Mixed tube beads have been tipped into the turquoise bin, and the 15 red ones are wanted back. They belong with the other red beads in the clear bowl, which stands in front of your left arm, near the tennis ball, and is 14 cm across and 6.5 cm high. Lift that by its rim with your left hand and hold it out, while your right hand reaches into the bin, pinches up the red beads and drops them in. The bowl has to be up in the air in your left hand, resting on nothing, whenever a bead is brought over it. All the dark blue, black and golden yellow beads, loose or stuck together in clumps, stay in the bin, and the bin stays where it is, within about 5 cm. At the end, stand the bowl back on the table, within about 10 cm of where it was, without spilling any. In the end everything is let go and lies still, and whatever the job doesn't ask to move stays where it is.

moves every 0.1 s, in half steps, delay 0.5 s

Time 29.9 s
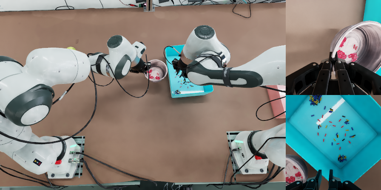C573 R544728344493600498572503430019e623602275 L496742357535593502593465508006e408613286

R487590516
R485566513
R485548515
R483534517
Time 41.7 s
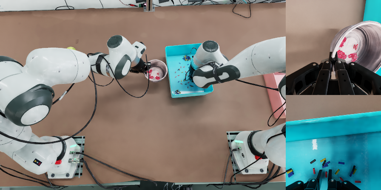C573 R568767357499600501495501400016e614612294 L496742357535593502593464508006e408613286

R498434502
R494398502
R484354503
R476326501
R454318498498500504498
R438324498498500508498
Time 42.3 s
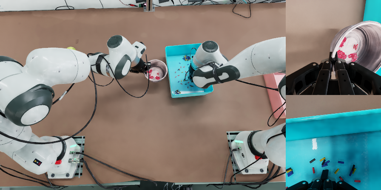C573 R567766357498600501495501400002e614612293 L496742357535593502593464508006e408613286

R406352494497500518498
R378382491495502528498
R354428486493502538498
R340464486490498542498
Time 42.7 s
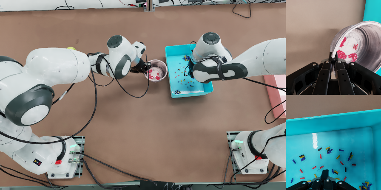C573 R563750359498600501495501400002e618607287 L496742357535593502593464508006e408613286

R342506490490496540498
R346540498493496538498
R372564505495496528498
R394574508495496522498
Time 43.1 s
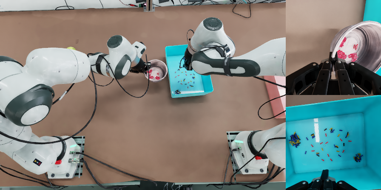C573 R549729360490599502494502400002e622603279 L496742357535593502593464508006e408613286

R424560511495496516498
R444540510496496512498
R464514511498498510498
R474494509498498508498
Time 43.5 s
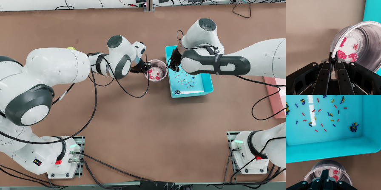C573 R528729357473596500494498400002e617606282 L496742357535593502593464508006e408613286

R480484505500498508498
R484482501498498508498
R486484499498498508498
R488486500498498508498
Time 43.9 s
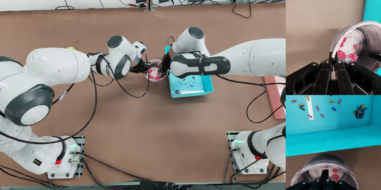C573 R518740357468595498494496400002e609612289 L496742357535593503593464508006e408613286

R490488500498498506498
R494490500
R498494500
R502496498
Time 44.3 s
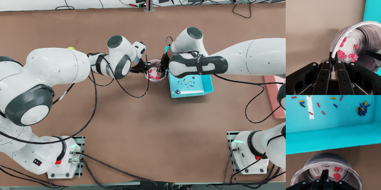C573 R517741358468595499494497400002e608613291 L496742357535593503593464508006e408613286

R504498498
R506500498
R504500498
hold
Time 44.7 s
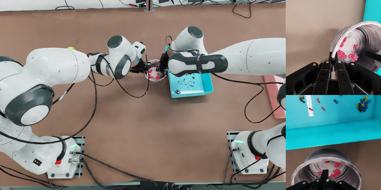C573 R515739358465594498495496400002e608613290 L496742357535593503593464508006e408613286

hold
hold
hold
hold
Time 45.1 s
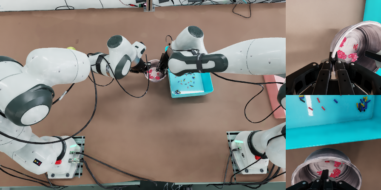C573 R515739358465594498495496400002e609613291 L496742357535593503593464508006e408613286

R502498500500500500514
R502496500500500500514
R508484500500500500514
R516472501
R542444504502496494500
R568422507503494486500
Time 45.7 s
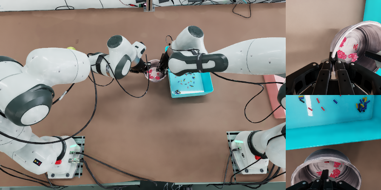C573 R515739358465594497495495400002e609613291 L496742357535593503593464508006e408613286

R612414510507488474500
R648414514509484462500
R674450515512484454500
R686484513512486452500
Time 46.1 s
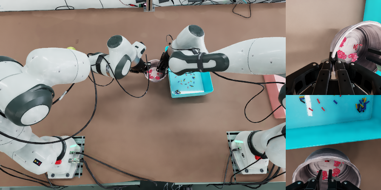C573 R516737358465594497496495400016e610612290 L496742357535593503593464508006e408613286

R678540511512490458500
R666580509509492464500
R642618506509496476500
R620638509509496486500
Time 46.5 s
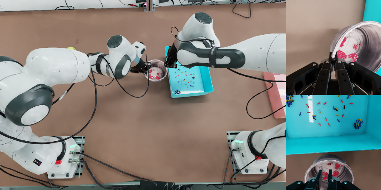C573 R529725360475597495503496400016e616607284 L496742357535593503593464508006e408613286

R592646510508496492500
R572648511506496494500
R546634512506496494500
R530620513506496496500
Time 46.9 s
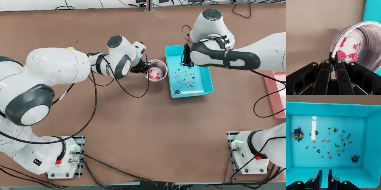C573 R554728362494600497509497400016e621604281 L496742357535593503593464508006e408613286

R516594513506496496500
R510574512506496496500
R506554512504496496500
R504540512504496498500
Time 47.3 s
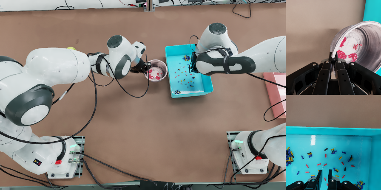C573 R567747361497600498509498400016e621606286 L496742357535593503593464508006e408613286

R503530514506496498500
R501526516506496498500
R501524516506496498500
R501524514504496498500
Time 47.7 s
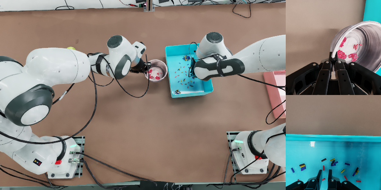C573 R570760361498600498509498400016e616610293 L496742357535593503593464508006e408613286

R501522514504498498500
R501522514504498498500
R499518516506498498500
R499518516506498498500
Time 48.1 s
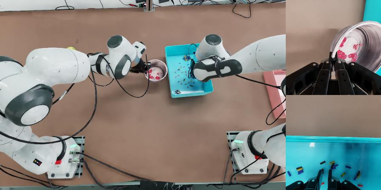C573 R570763361498600498509498400016e615612294 L496742357535593503593464508006e408613286

R499516516506498498500
R501516514
R502514512
R502510510
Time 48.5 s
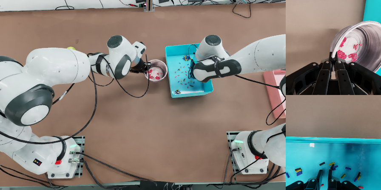C573 R570764361498600498509498400016e615612295 L496742357535593503593464508006e408613286

R500506506
hold
hold
hold
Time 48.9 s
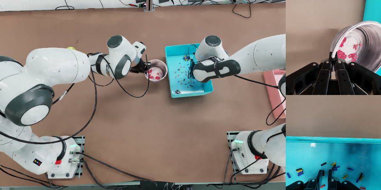C573 R570765362498600499509499400016e614613296 L496742357535593503593464508006e408613286

hold
hold
hold
hold
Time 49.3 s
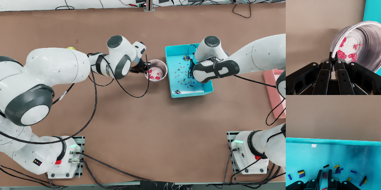C573 R570767363499600500511501401016e614614297 L496742357535593503593464508006e408613286

R500500498498500500484
R500500498500500500484
R500500498498500500485
hold
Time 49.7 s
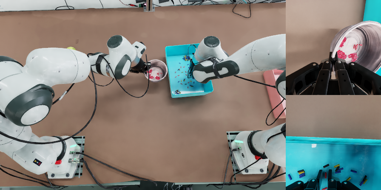C573 R570767363499600501510501401016e614614296 L496742357535593503593464508006e408613286

R500484498
R498470498
R490434498
R484400495
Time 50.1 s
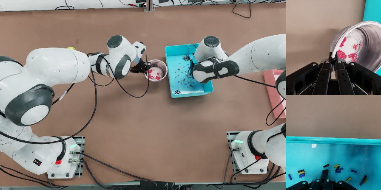C573 R570767363499600501510501401002e613614296 L496742357535593503593464508006e408613286

R468360491
R459332486
R439324482500500506498
R425330479500498510498
R401356476499498520498
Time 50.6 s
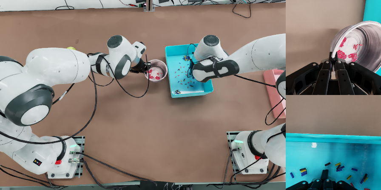C573 R569764364499600500510500401002e614613295 L496742357535593503593464508006e408613286

R379382471497500528498
R357426468493502536498
R343458468490500540498
R345502472492498540498
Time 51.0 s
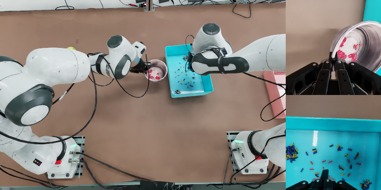C573 R561744364498600500510501401002e618607287 L496742357535593503593464508006e408613286

R349536482495496538498
R376564489495496530498
R398576496495496522498
R428564501495496516498
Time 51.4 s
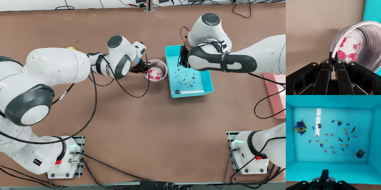C573 R543727362486599501509502400002e620604281 L496742357535593503593464508006e408613286

R448546504498498512498
R466518505498498510498
R476498503500498508498
R482488501500498508498
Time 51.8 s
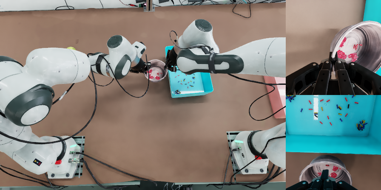C573 R523731357470595499509502400002e614608285 L496742357535593503593464508006e408613286

R484484499500498508498
R488486498500498508498
R488488498500498508498
R492490498500498506498
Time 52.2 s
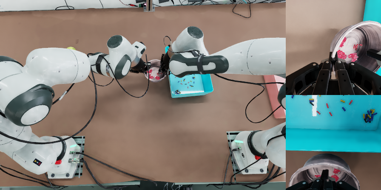C573 R517741358468595498509501400002e609612291 L496742357535593503593464508006e408613286

R496492498
R498494498
R502494498
R502496498
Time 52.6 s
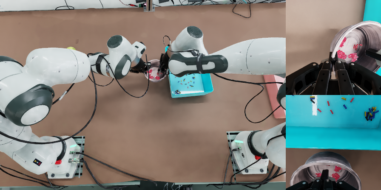C573 R516740358467594498509501400002e608613291 L496742357535593503593464508006e408613286

R504496498
R504496498
R504496498
R504498498
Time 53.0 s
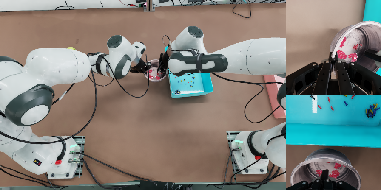C573 R515739358465594498510501400002e608613291 L496742357535593503593464508006e408613286

R504498498
R504500498
R504502496
R504502496
R504502496
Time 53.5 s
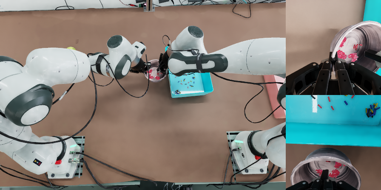C573 R515739358464593498510501400002e608613291 L496742357535593503593464508006e408613286

R504500496498500498516
R504500498498500498516
R510486498500498498516
R518472501
R544440504500494494500
R570416507502490488500
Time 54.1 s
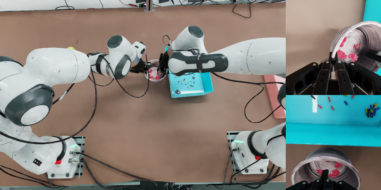C573 R515739358464593498510501400002e609612291 L496742357535593503593464508006e408613286

R608410512507482478500
R638416515509476470500
R645468516511472464500
R643518516511470462500
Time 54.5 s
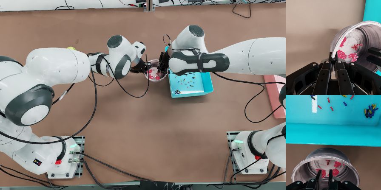C573 R516737358464593497510501401018e610611289 L496742357535593503593464508006e408613286

R618588515511468462500
R596638514511468462500
R561662514509474468500
R533672521509480476500
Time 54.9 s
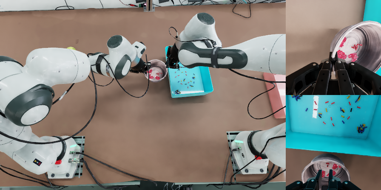C573 R529724359473596495519501402018e617606284 L496742357535593503593464508006e408613286

R511658524507486486500
R501640526506490490500
R497610526506494494500
R495584528508494494500
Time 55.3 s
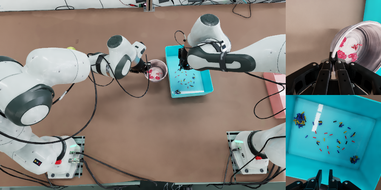C573 R548733359490599497533500406018e619605283 L496742357535593503593464508006e408613286

R493558528508494496500
R491544528508494496500
R491534528506496496500
R491528528506496496500
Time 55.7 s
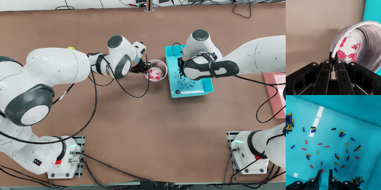C573 R552754358497600497538498407018e613611291 L496742357535593503593464508006e408613286

R491528528506496496500
R491528528506496496500
R491526526506496496500
R491526526506496496500
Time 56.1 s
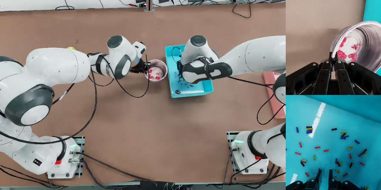C573 R552762358497600497538498408018e610615295 L496742357535593503593464508006e408613286

R491524526506496496500
R491522528506496496500
R491520528506496496500
R491520528506496496500
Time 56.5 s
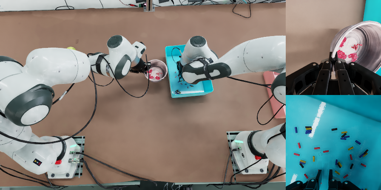C573 R552763358497600497538498408018e609615296 L496742357535593503593464508006e408613286

R491520526506494496500
R491520526506494496500
R491518522506496496500
R493514516
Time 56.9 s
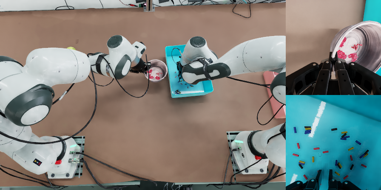C573 R552764358497600497538498408018e609616296 L496742357535593503593464508006e408613286

R496508508
hold
hold
hold
hold
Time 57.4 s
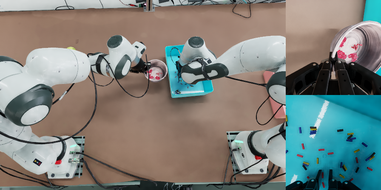C573 R551766361498600499541500409018e608617297 L496742357535593503593464508006e408613286

hold
hold
R502500498500500500482
R502502498500500500482
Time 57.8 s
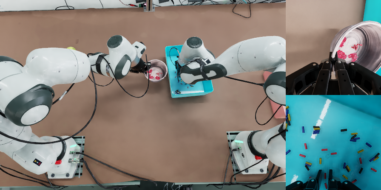C573 R551767362499600500541501409018e606618298 L496742357535593503593464508006e408613286

R502500498500500500483
R502500496
R502484496
R502470496
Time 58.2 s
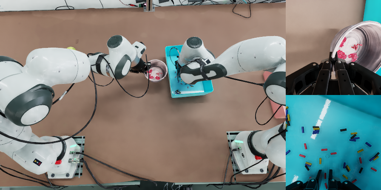C573 R551767362499600500540501408018e606618298 L496742357535593503593464508006e408613286

R500430496
R500390496
R492342494
R484310489498500502498
R463302485498500512498
R443308478495500522498
